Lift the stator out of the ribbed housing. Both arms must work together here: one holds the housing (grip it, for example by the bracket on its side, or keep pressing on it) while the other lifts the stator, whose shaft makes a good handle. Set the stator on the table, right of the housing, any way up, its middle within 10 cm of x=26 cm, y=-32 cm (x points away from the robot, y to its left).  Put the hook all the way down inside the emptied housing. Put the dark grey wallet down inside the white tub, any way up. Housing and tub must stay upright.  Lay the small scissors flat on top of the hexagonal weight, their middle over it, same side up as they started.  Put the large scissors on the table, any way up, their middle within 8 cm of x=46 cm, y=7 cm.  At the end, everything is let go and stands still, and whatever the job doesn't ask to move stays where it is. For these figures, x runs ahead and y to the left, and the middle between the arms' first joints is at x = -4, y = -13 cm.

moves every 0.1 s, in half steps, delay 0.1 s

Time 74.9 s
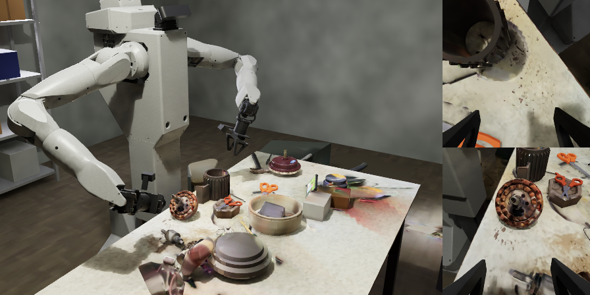C520 R447688616534544583593499462059e342609607 L517685734465593487465500594069e535610847

hold
hold
hold
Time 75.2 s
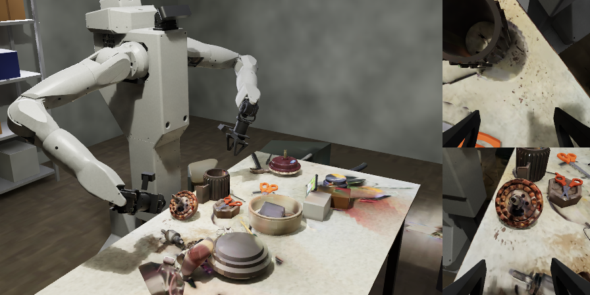C520 R447688616534544583593499462059e342609607 L517685734465593487465500594069e535610847

done
